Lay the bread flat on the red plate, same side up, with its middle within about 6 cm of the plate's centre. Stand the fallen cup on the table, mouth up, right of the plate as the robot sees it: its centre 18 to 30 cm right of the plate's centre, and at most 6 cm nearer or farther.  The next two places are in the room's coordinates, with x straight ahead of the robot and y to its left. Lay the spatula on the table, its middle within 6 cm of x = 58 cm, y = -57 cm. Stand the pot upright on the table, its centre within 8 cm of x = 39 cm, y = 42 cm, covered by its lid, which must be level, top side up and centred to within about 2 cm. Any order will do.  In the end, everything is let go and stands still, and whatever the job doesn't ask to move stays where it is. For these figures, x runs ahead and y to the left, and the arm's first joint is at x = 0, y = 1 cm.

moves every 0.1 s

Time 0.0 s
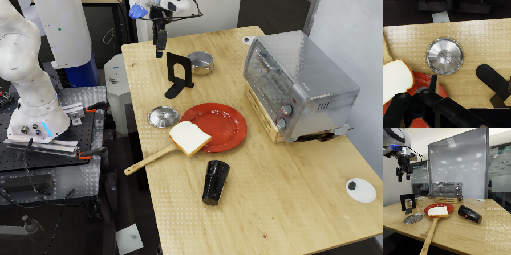C547 R465666489481598491478505598088e366563464

R506506512500501499460
R513511525501503498460
R519516535501504497461
R523518542501505497471
R526519545502506498481
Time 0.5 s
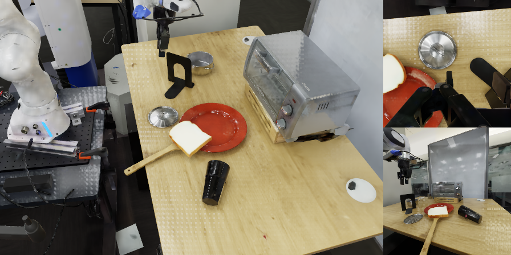C547 R467670495483598491480505598055e370563466

R527518545502506498491
R528518545502507498500
R528518546502507497500
R527518545502507497500
R527516546502506497500
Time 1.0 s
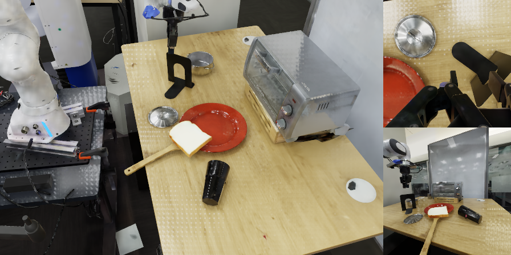C547 R475678512486599494487505599045e382566470

R528514546502506497500
R528513545502506497500
R529510545502507497500
R530508546501507497500
R530506545501506497500
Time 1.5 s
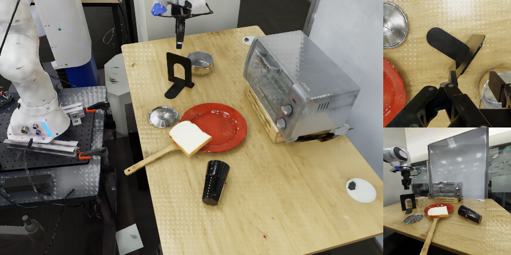C547 R482682528489599497493502600045e392570475

R531507545500506496500
R532509545500506496500
R531510543500506496500
R531515542500505496500
R531520541500505496500
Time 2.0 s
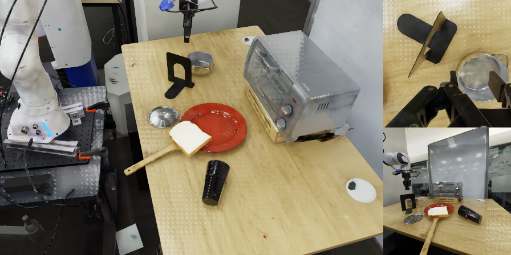C547 R489685543492600500499500600045e400575480

R530523540499505496500
R529526539499505496500
R529528538500505496500
R528527535500505496500
R523521526499504496500
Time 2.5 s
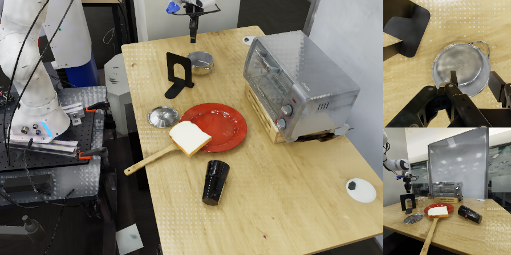C547 R496695558495600501504499600045e410584488

R521518522499504497500
R520514519499503497500
R519512517499503496500
R518511515499503496500
R516510512499503497500
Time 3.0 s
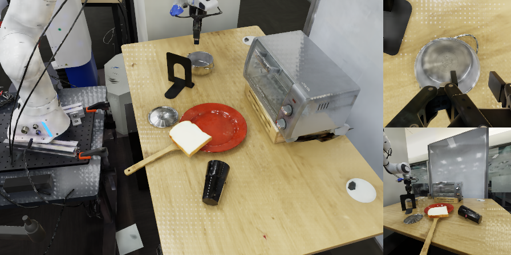C547 R500700564496600502507498600045e415590492

R514508510499502497500
R514507509499502497500
R513506508499502497500
R513506508498502497500
R512506508498502497500
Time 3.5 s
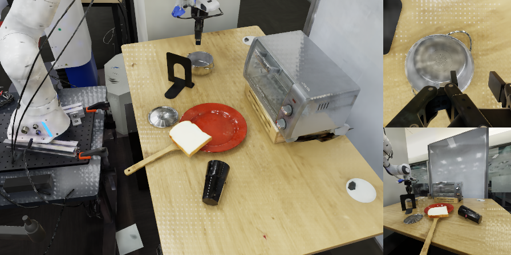C547 R502702567497600502508498600045e417593494

R510505506498502497500
R509503504498501497500
R508501501499501497500
R508500500499501497500
R508500500499501498500
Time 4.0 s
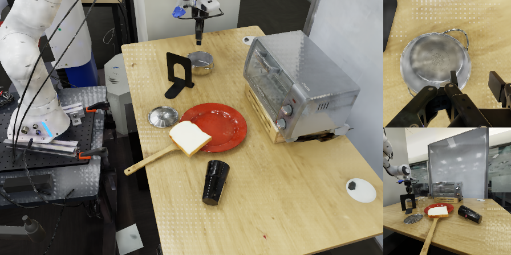C547 R502703568497600502509498600045e417595495

R507500500
R506500500
R504501501
R502501501
hold
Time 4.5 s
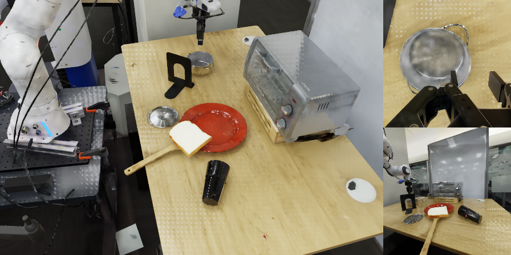C547 R504703568499600502509499600045e417595495

hold
hold
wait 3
R500515501
R502528502
R503537504
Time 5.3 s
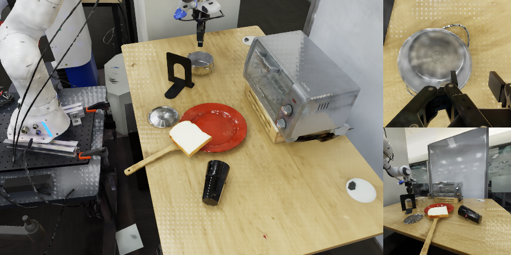C547 R504707568498600501509499600045e418597496

R504532504
R504528504
R504522504
R504519503
R503516502
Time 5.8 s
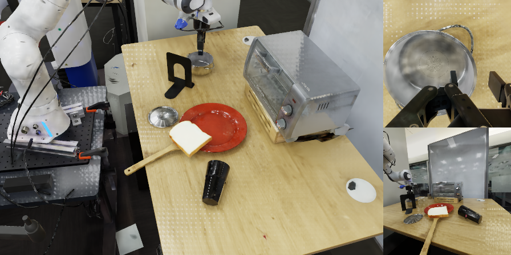C547 R504718569498600501509499600045e421602498

R503514502
R503512502
R502511502
R502510502
R502510502
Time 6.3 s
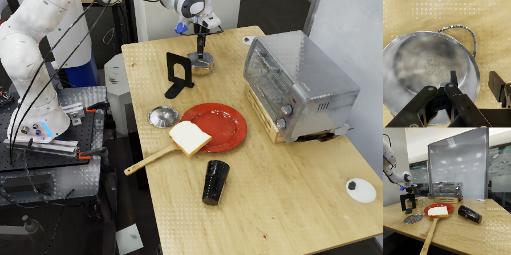C547 R505722569498600501509499600045e422605499

R502509502
R502506502
R502503501
R502501501
R502500501
R502500501
R502500501
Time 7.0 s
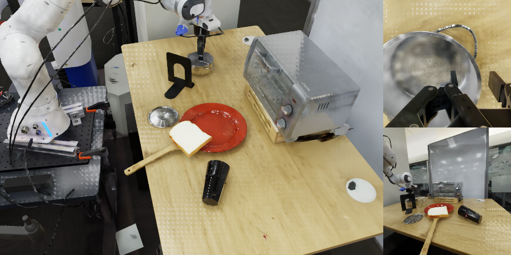C547 R505724569498600501509499600045e423606499

hold
hold
hold
hold
hold
R500500500500500500460
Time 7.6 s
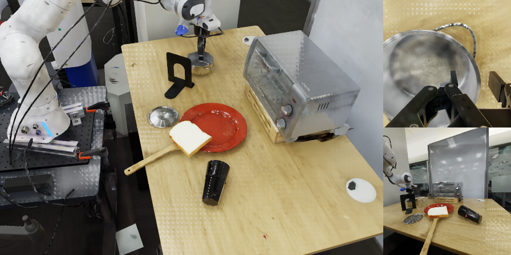C547 R505724569499600501509499600044e423606499

R500500500500500500460
R500500500500500500460
R500500500500500500469
R500500500500500500479
R500500500500500500489
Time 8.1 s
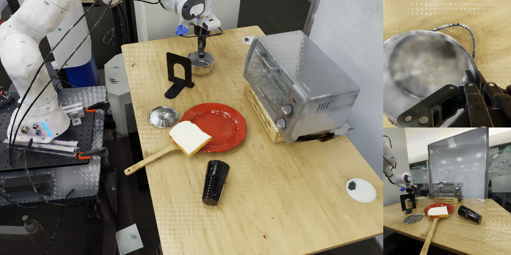C547 R505724570499600501510499600008e423606499

R499501500500500500493
R499501499500500500494
R499501499500500500494
R499501499
R499501499
R499501499
R499501499
R486486504500497500494
R473470509500494500494
R460467513500490500494
R451466515500487500494
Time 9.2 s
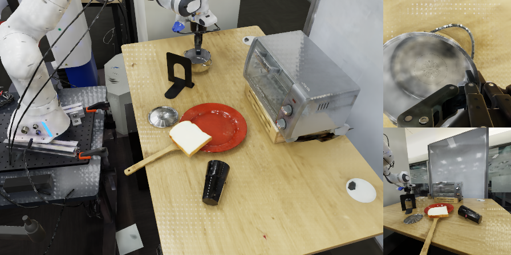C547 R500721573499600502505499600007e420602500

R450469511499486500494
R449476508499485500494
R449481507500484500494
R451485506500485500494
R451486507500484500494
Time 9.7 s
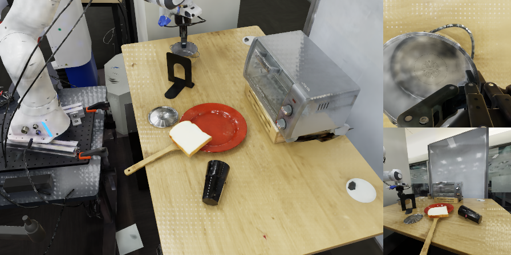C547 R482717579499600501490499599007e413594500

R451486507500483500494
R452486507500483500494
R452486507500482500494
R451487507500482499494
R453487506500482499494
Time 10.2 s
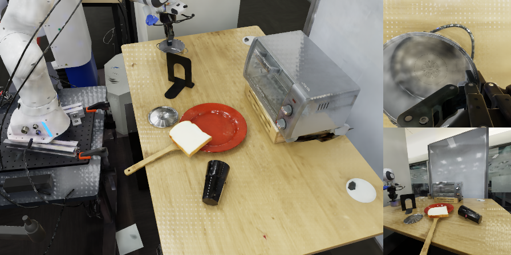C547 R465717584498600501471499596007e408589500

R453488506500481499494
R453489506500481499494
R456489506500481499494
R456494506500483499494
R458497507500485499494
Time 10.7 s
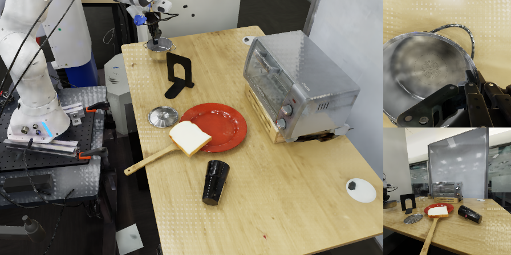C547 R447718588498600500453499588007e403586501

R461500506500486499494
R472497504501489499494
R478498503501492499494
R483499502501494499494
R485500502500495499494
